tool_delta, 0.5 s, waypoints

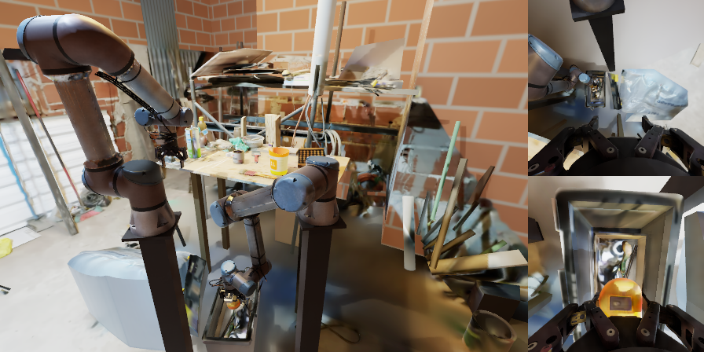R -175 1207 1030, 2 98 19, -100 0 9, 77. L -444 441 1147, 0 100 0, -100 0 10, 87. Camera 1443, 0 39 92, 100 1 0

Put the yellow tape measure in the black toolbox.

R505501528500504500460 L500500500500500500499
